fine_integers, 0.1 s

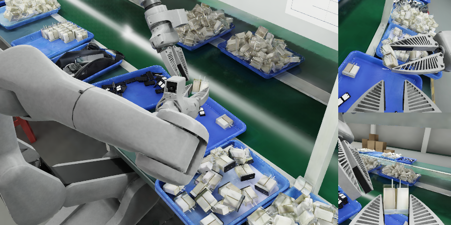R 566 -128 206, 89 39 -23, 42 -90 11, 46. L 558 -56 215, -10 -68 -73, -93 -19 30, 33. Camera -121 -813 910, 49 59 -64, 77 -64 -1
56552,-12829,20636,-22470,-6069,-18211,4585,55811,-5637,21535,19680,-14354,4475,3348

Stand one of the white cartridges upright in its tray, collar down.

56236,-12326,20523,-22175,-6037,-18573,3963,56536,-5487,22597,19844,-12931,4571,3584
